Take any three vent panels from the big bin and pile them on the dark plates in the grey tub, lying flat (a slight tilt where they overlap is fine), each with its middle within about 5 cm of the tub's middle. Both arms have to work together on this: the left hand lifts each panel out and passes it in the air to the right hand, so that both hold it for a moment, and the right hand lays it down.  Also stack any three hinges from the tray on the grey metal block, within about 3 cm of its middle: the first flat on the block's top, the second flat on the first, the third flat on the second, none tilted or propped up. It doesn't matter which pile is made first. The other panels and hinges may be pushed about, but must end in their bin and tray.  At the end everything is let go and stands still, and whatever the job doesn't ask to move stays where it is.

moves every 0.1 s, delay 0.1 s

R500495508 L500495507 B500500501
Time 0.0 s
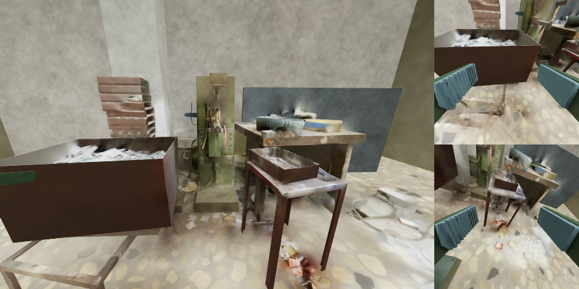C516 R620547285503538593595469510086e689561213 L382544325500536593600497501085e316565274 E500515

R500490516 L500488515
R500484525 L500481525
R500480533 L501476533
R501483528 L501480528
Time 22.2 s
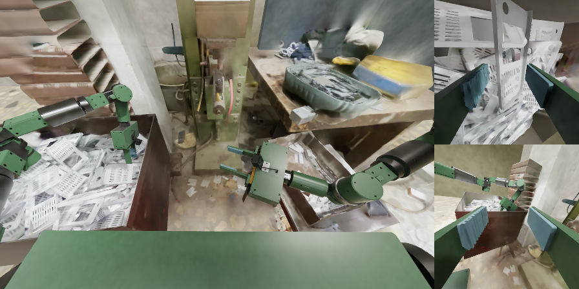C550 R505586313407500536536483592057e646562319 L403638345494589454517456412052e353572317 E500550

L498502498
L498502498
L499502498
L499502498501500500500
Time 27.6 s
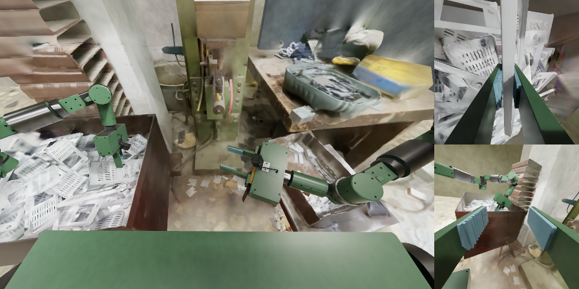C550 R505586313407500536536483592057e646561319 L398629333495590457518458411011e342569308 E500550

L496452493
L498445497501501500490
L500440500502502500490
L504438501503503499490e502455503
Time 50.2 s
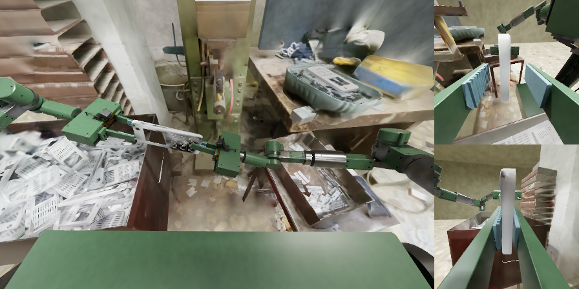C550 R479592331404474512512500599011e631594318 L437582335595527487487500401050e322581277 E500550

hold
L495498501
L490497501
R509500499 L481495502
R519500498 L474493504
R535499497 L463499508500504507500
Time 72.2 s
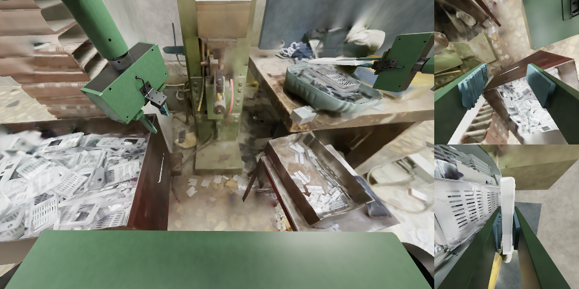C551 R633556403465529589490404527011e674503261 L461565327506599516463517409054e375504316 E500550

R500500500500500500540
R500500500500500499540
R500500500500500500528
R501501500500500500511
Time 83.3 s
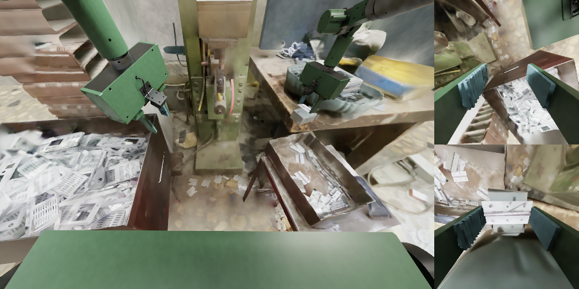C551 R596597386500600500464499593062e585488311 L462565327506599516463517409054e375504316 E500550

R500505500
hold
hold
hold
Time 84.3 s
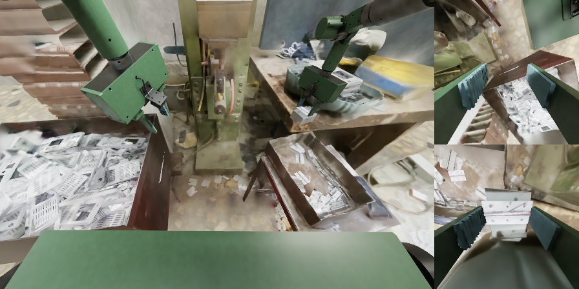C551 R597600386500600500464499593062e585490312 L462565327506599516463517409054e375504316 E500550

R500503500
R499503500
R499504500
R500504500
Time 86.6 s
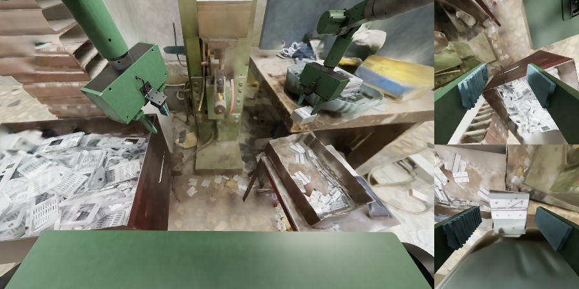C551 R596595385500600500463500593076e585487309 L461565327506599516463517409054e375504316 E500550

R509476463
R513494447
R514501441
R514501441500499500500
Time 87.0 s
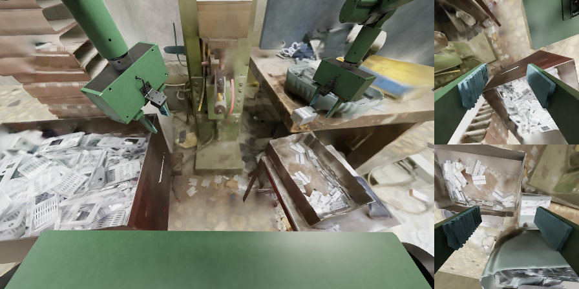C551 R601588367500600500463500593076e585475296 L462565327506599516463517409054e375504316 E500550

R512506442
R511511443
R503527453501499500500
R495542463501498500500
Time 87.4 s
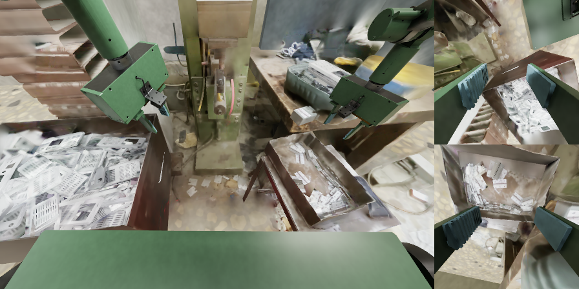C551 R605592343500600500462500593076e585467283 L462565327506599516463517409054e375504316 E500550

R489553475500498500500
R486557485499498500500
R485558488
R486557488500498500500
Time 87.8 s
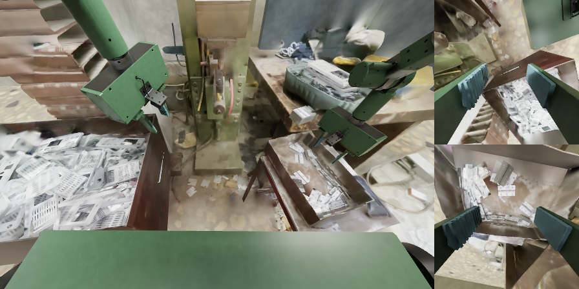C551 R601614334500600501460499591076e584471290 L462565327506599516463517409054e375504316 E500550

R491552491
R495547494
R498536497
R500527498
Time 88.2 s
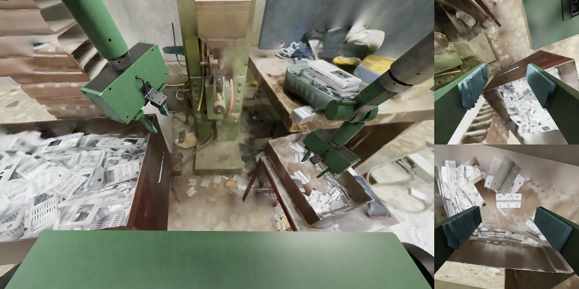C551 R597634331500600501458499591076e582483305 L462565327506599516463517409054e375504316 E500550

R500518500
R500512500
R500506500
R500502499
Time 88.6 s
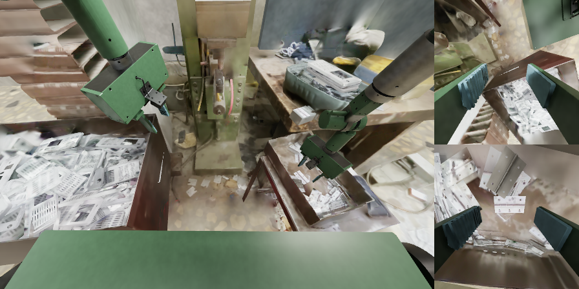C551 R597641331500600500458500591076e583488310 L462565327506599516463517409054e375504316 E500550

hold
hold
R499505501
R498511502
R498518501499499500500
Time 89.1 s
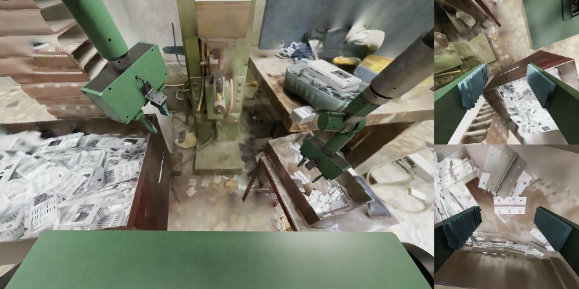C551 R597643331500600500458500591076e583490312 L462565327506599516463517409054e375504316 E500550

R498522501
R499518500
R500512500
R500506500
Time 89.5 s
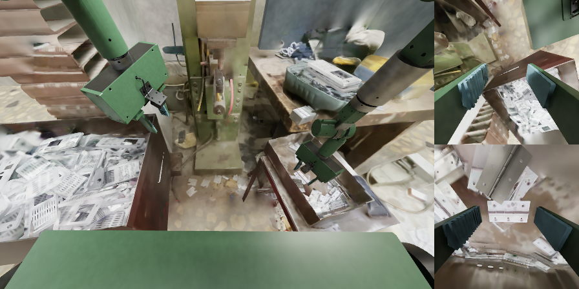C551 R597650331500600500458500591076e583496316 L462565327506599516463517409054e375504316 E500550

hold
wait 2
R500501500
R500502500
hold
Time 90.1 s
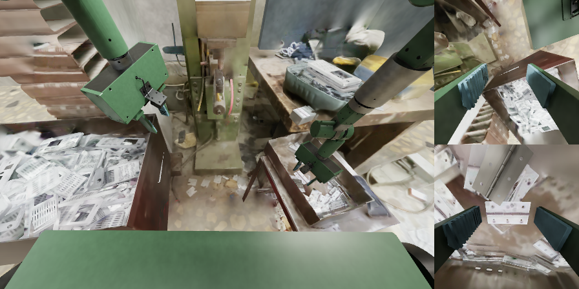C551 R596651332500600500458500591076e583497317 L462565327506599516463517409054e375504316 E500550

R500502500
R500504500
R500503500
R500502499
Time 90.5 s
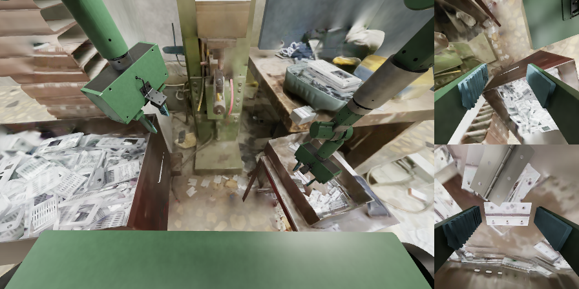C551 R596652332500600500458500591076e583498318 L462565327506599516463517409054e375504316 E500550

R500503500
hold
R500502500
R500502500
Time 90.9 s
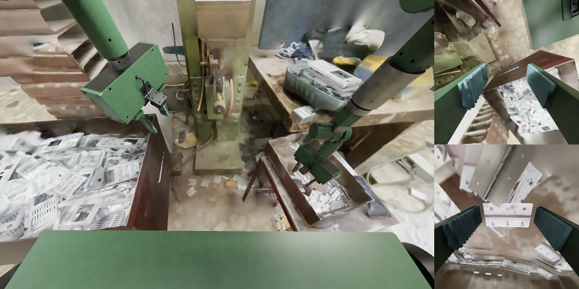C551 R596653332500600500458500591076e583499318 L462565327506599516463517409054e375504316 E500550

R500502500
R500502500
R500503500
R500502499
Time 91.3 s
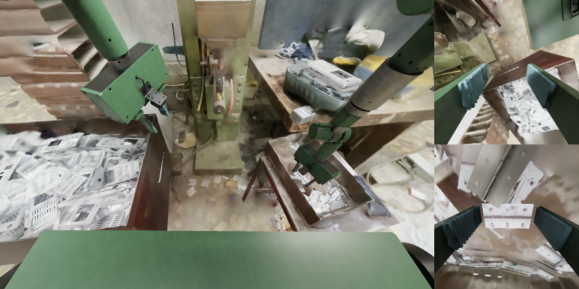C551 R596654332500600500458500591076e583499319 L462565327506599516463517409054e375504316 E500550

R500500500
hold
R500499499
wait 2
R500498500500500500476
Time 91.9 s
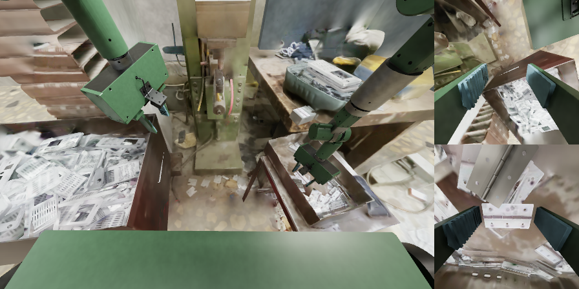C551 R596654332500600500457500590076e583499319 L462565327506599516463517409054e375504316 E500550

R500497500500500500476
R500498500500500500489
R500500500500500500491
R500500500500500500491
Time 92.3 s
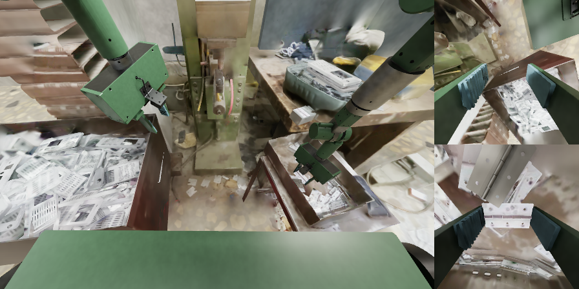C551 R596653332500600500457500590062e583498318 L462565327506599516463517409054e375504316 E500550

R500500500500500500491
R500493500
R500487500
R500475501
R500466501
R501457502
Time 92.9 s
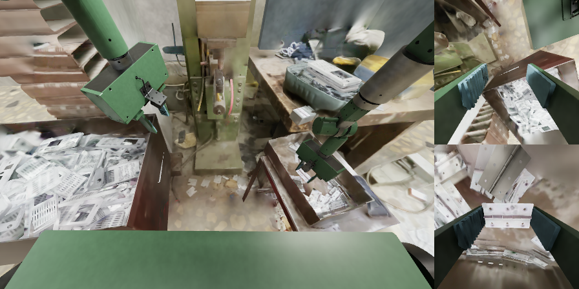C551 R596646331500600500457500590062e582492313 L462565327506599516463517409054e375504316 E500550

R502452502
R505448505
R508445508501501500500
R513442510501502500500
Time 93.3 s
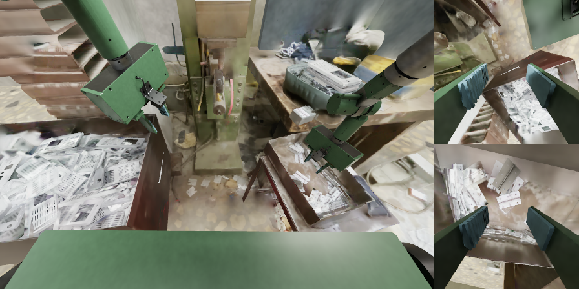C551 R598626332500600499457501590054e582478300 L462565327506599516463517409054e375504316 E500550

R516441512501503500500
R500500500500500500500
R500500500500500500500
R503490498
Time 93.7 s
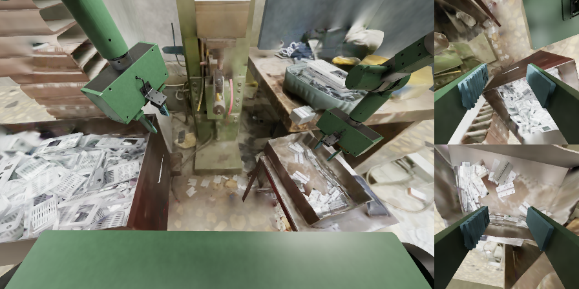C551 R601613335500600500459500591053e584471290 L461565327506599516463517409054e375504316 E500550

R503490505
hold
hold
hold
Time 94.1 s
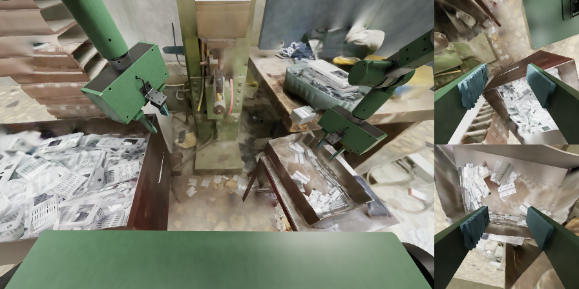C551 R602610335500600500459500591053e584470289 L462565327506599516463517409054e375504316 E500550

R499508499500498500523
R497515498500496500523
R495526496500493500510
R494534496500490500500
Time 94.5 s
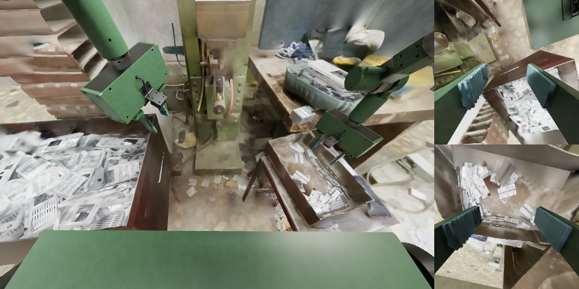C551 R601615335500600500456500590076e584472292 L462565327506599516463517409054e375504316 E500550

R493538495499490500500
R493538495500490500500
R493537495500490500500
R493537494499490500500
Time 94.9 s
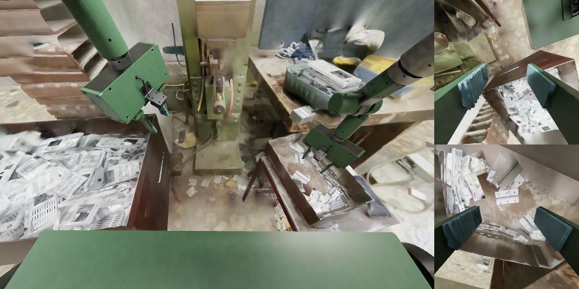C551 R598628334500600500444500583076e584479301 L462565327506599516463517409054e375504316 E500550

R494530495500492500500
R496522496500494500500
R498511498500497500500
R499503499
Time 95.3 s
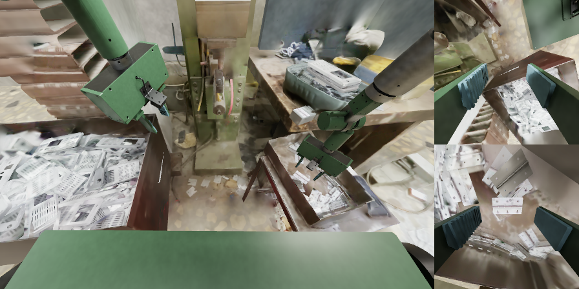C551 R596641331500600500435500576076e584488310 L462565327506599516463517409054e375504316 E500550

R500500500
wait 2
R501505501
R501511502500499500500
R501518501
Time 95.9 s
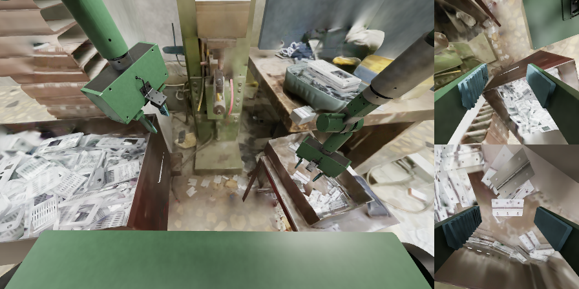C551 R596643331500600500434500575076e584490311 L462565327506599516463517409054e375504316 E500550

R501521501500499500500
R501518500
R501512499
R501506499
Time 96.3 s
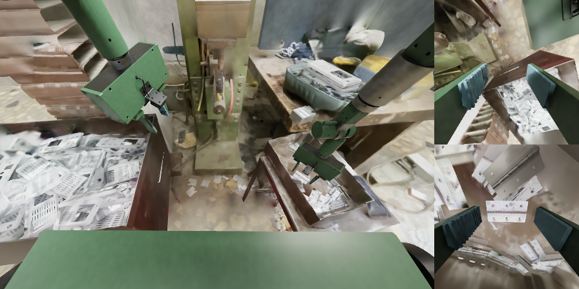C551 R596650332500600500433500575076e584495316 L462565327506599516463517409054e375504316 E500550

R500502500
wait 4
R500501500
R500502500
hold
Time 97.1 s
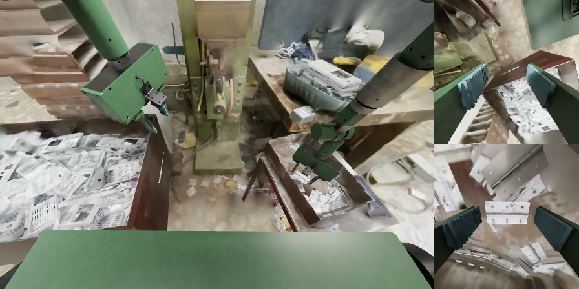C551 R596651332500600500433500575076e584497317 L462565327506599516463517409054e375504316 E500550

R500502500
R500503500
R500503500
R500503500
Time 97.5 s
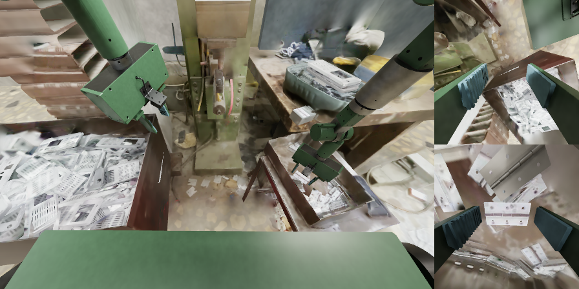C551 R596652332500600500433500575076e584497318 L462565327506599516463517409054e375504316 E500550

R500503500
hold
R500502500
R500503501
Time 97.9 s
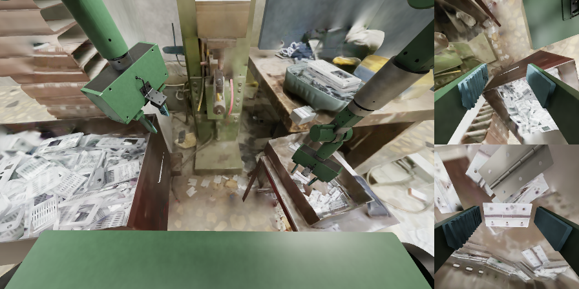C551 R596653332500600500433500575076e584498318 L462565327506599516463517409054e375504316 E500550

hold
R500502500
R500503500
hold
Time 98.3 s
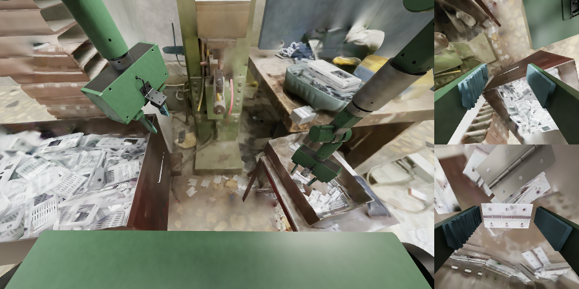C551 R596654332500600500433500575076e584499319 L462565327506599516463517409054e375504316 E500550

hold
hold
R500499500
R500498500
R500498499
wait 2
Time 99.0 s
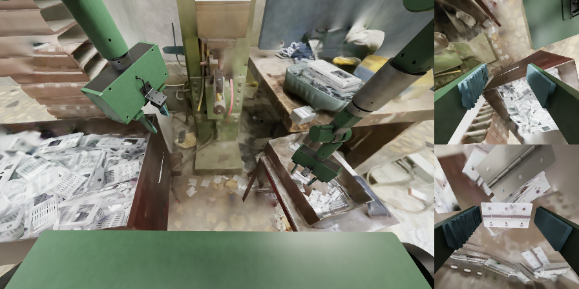C551 R596654332500600500433500574076e584499319 L462565327506599516463517409054e375504316 E500550

R500499500500500500476
R500499500500500500476
R500499500500500500489
R500500500500500500491
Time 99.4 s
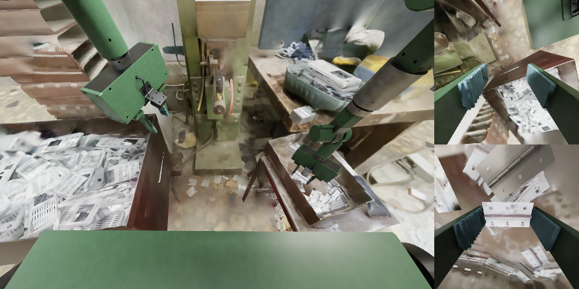C551 R596654332500600500433500574062e584498318 L462565327506599516463517409054e375504316 E500550

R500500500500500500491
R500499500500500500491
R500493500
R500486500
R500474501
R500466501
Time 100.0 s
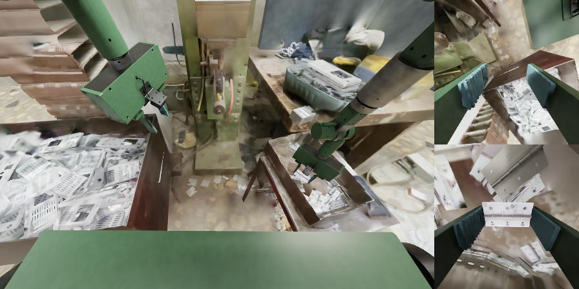C551 R596649332500600500433500574062e584495315 L462565327506599516463517409054e375504316 E500550

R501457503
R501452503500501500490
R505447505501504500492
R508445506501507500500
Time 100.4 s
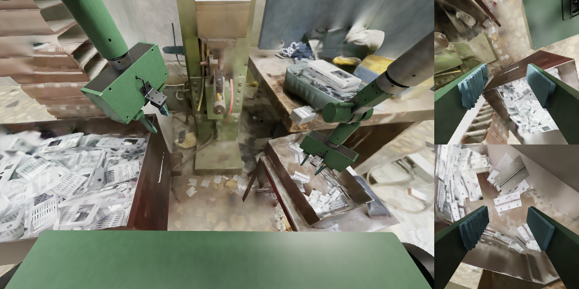C551 R597631332500600500434500575054e585482304 L462565327506599516463517409054e375504316 E500550

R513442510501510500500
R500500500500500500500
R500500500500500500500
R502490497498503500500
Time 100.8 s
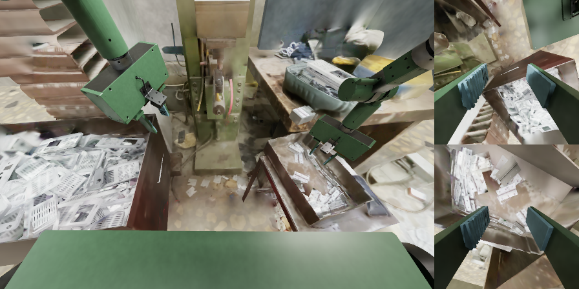C551 R599619334500600500439500580053e586473294 L461565327506599516463517409054e375504316 E500550

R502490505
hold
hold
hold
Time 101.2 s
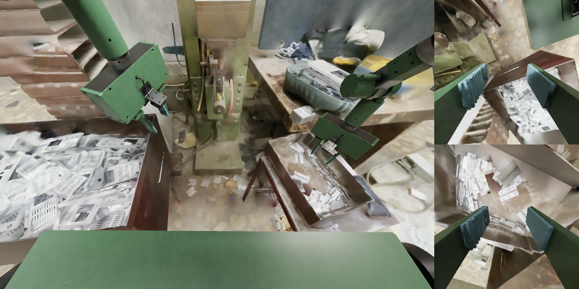C551 R600617334500600500441500581053e586473293 L462565327506599516463517409054e375504316 E500550

R501506505500495500500
R502513511500490500500
R503523518500484500500
R504529522500480500500
R504532524500479500500
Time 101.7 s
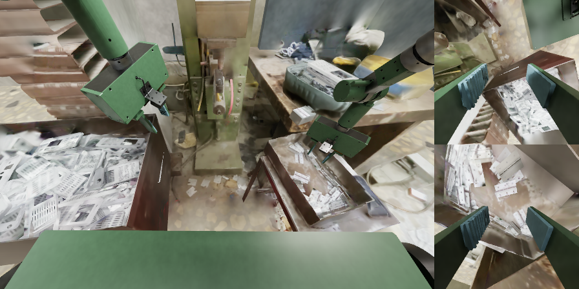C551 R601623340501600500427501569053e589478300 L462565327506599516463517409054e375504316 E500550

R504532524500478501500
R504532524500478501500
R505532524500479500500
R503526519500484500500
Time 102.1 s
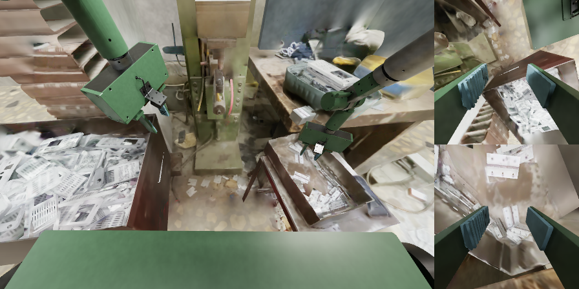C551 R602636350500600500409500542053e595489311 L462565327506599516463517409054e375504316 E500550

R502519513500488500500
R501509507500493500500
R500503501
hold
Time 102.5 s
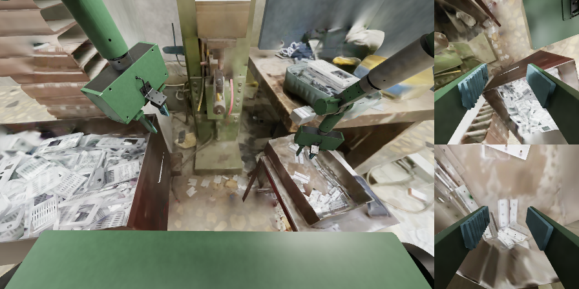C551 R603643355500600500404500528053e598496317 L461565327506599516463517409054e375504316 E500550

hold
R500505502500500500492
R500510503500500500492
R500517502499499500500
